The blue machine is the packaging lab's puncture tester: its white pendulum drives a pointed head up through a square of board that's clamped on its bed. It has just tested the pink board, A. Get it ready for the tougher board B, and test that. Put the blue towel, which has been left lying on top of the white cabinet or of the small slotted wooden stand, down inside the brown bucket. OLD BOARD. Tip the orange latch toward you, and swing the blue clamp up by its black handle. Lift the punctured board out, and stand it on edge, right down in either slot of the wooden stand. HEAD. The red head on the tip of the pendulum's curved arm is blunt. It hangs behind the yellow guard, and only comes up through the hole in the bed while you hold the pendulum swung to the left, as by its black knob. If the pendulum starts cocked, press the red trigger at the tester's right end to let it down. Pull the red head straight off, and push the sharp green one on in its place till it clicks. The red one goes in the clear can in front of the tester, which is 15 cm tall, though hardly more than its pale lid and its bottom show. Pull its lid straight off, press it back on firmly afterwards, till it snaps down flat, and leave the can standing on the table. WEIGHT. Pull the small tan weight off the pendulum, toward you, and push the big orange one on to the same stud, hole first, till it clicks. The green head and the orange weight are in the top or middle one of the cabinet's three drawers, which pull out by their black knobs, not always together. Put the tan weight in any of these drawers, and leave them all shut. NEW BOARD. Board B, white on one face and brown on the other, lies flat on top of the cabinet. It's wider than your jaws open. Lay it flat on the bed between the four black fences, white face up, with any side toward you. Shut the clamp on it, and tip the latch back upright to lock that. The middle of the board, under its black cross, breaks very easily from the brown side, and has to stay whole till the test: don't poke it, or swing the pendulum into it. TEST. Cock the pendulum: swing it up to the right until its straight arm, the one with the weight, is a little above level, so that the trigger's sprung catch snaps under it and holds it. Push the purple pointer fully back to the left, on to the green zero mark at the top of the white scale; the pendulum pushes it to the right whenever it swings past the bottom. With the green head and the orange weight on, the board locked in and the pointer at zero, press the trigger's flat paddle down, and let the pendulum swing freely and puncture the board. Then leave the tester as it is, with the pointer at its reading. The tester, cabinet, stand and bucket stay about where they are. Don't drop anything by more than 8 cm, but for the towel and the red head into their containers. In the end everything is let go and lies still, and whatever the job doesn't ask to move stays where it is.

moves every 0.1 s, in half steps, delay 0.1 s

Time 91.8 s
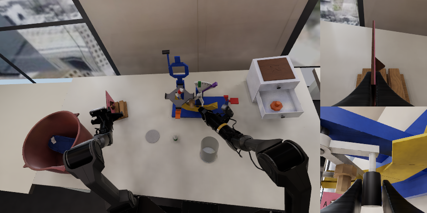C557 R516698364451525583540591496019 L395694375480534592598500521008

L497492504504500500517
L492466517514500502500
L492462519517500504500
L492466517514500502500
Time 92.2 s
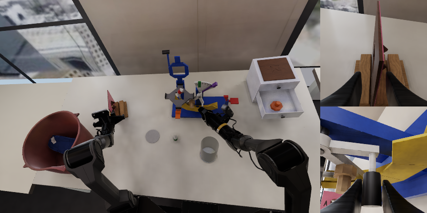C557 R516698364451525583540591496019 L396698374481539590598500521029

L493476513508500501500
L500480484
L507480457
L527474440499502506500
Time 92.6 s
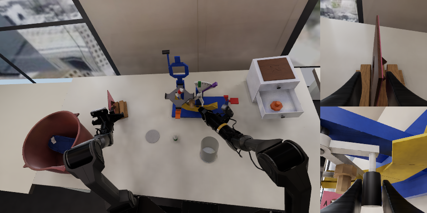C557 R516698364451525583540591496019 L396694374481535592598500521029

L547472436497506512500
L541478453497506512500
L553484471494508515509
L567490484488512518509
